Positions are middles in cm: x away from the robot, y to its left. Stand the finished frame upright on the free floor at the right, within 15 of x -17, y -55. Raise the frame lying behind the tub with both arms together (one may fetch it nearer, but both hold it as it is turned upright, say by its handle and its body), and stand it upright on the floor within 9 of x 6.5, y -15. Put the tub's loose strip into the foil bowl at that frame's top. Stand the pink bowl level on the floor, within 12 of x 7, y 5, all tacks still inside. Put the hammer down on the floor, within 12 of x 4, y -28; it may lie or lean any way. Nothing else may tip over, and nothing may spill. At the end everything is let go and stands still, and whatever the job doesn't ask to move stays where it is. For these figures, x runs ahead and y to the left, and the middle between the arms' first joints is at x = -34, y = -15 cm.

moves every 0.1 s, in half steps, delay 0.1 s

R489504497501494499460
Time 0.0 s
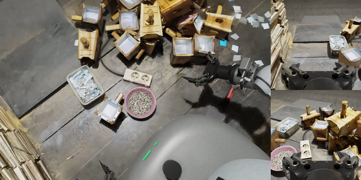C577 R554694319428559536545501589097e651621217 L461691222449558564578499563097e550617105

R476508493501486496460
R452512489501474493468e525504575
R438518486501466490487e523510599
R429520484503460489500
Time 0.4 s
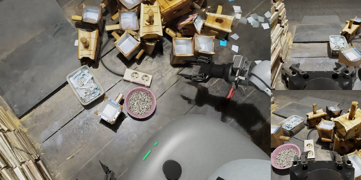C577 R546696317426562525531498595056e653623226 L461691222449558564578499563097e550617105

R431522482503460489500
R457514489503476491500
R457516489503476491500
R445522482501468490500
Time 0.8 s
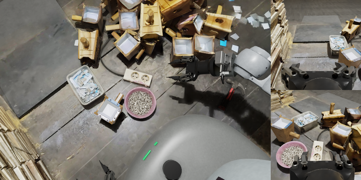C577 R535699314426567511510495599056e652626244 L461691222449558564578499563097e550617105

R458512492503476494500
R460516489501476493500
R446524481501468490500
R456512493504476493500
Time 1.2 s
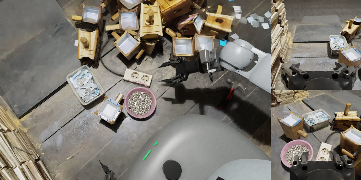C577 R524702313429570497489493599056e648629258 L461691222449558564578499563097e550617105

R462518488501476490500
R448524482500468489500
R458510495503476494500
R463518489503476491500
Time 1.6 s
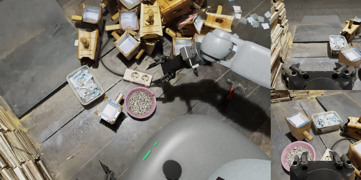C577 R515704311434574487472492596056e639632273 L461691222449558564578499563097e550617105

R449526481503468489500
R456512490501478493500
R463522486500476492500
R452530481501468490500
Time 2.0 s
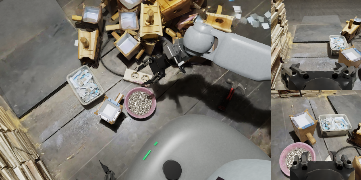C577 R507708308443578476454494589056e629634283 L461691222449558564578499563097e550617105

R456516490503478494500
R463526481500478492500
R456536476501468487500
R459520485501478493500
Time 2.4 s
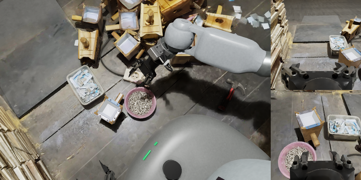C577 R497712306453582467437495577056e615636291 L461691222449558564578499563097e550617105

R466530478500478494500
R469540475501472490500
R466528480501476493500
R476528479500480494500
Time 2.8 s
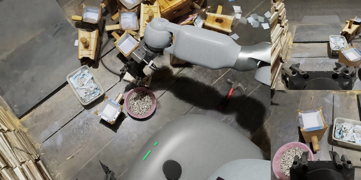C577 R489716303462584461425497566056e601636296 L461691222449558564578499563097e550617105

R486532483501482493500e452490520
R483526483500484494500e456488522
R490524487500486494500
R496522487500490494500
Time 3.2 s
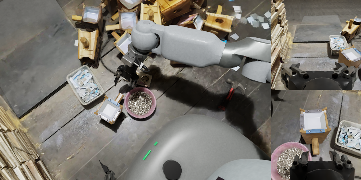C577 R486722300470586458418499557056e592635299 L461691222449558564578499563097e550617105

R496514490500494497500
R494510492500494497500
R496512493500492497500e482490513
R493512490501492499500e480488514
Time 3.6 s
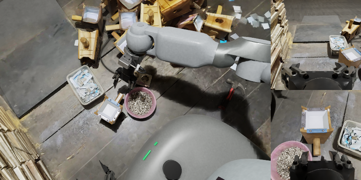C577 R485724298474586457415501553056e588634299 L461691222449558564578499563097e550617105

R499516493503492497500
R501514496500494497500
R500506497
R499502499
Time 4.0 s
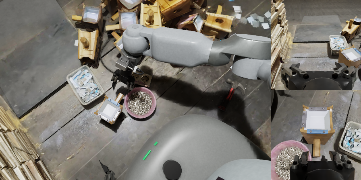C577 R485726298476587456413501550056e585633301 L461691222449558564578499563097e550617105

R500500497
hold
R500506494
R499512490500502500500
R497524480500504500500
R497534475500506500500
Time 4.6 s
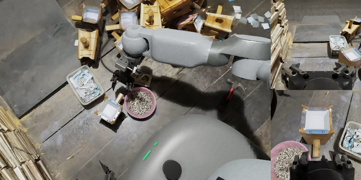C577 R484728297475587457414501551056e585634300 L461691222449558564578499563097e550617105

R496536473
R494536477
R493530482
R494526483
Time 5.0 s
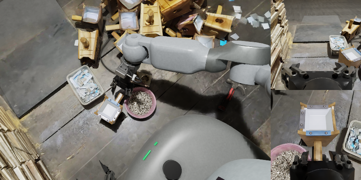C577 R483734293475587457415501553056e583636297 L461691222449558564578499563097e550617105

R497518489
R500510492
R501506496499500499460
R501504499499500499460
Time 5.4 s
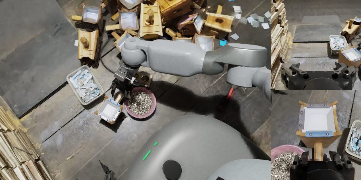C577 R482737291475587457415501553046e582637296 L461691222449558564578499563097e550617105

R501502499500500500460
R499498499500500500473
R499498499500500500477
R499500499500500500477
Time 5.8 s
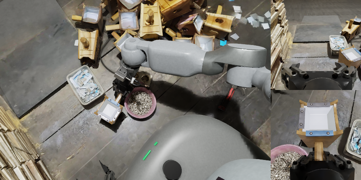C577 R482737292475587457415502553024e582637296 L461691222449558564578499563097e550617105

R499500499500500500477
R499482499
R499466499
R496434499
R496410499
R493412499e527476532
